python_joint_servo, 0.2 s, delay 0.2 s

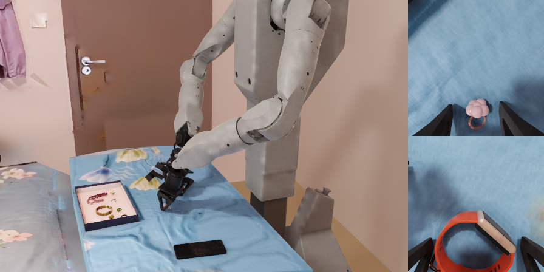R joints -31 -33 85 91 -92 -26 -52, 409 -26 21, 29 9 -95, 30 -95 0, 89. L joints 39 38 -88 -84 69 39 -19, 475 86 16, 24 -20 -95, -65 -76 -1, 47. Torso joints -132. Base. Camera 885 1667 885, -31 -89 -34, -94 33 0
right.servo_j([-0.545, -0.576, 1.477, 1.590, -1.607, -0.457, -0.902])
right.gripper.move(0.089)
left.servo_j([0.677, 0.659, -1.530, -1.472, 1.205, 0.673, -0.336])
left.gripper.move(0.047)
torso.move(-0.132)
base.move(0.000, 0.000, 0.000)

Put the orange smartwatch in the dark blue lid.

right.servo_j([-0.544, -0.576, 1.479, 1.590, -1.599, -0.449, -0.899])
right.gripper.move(0.079)
left.servo_j([0.677, 0.659, -1.530, -1.471, 1.207, 0.673, -0.336])
left.gripper.move(0.038)
